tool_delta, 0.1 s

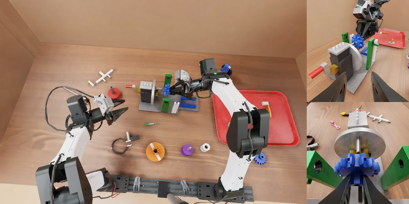R 103 731 379, -86 50 6, 12 8 99, 18. L -114 687 282, 89 14 44, 45 -1 -89, 36. Camera 868, 1 92 40, 100 -2 0

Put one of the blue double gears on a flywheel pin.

R504502498499500499485 L500500500500500500501
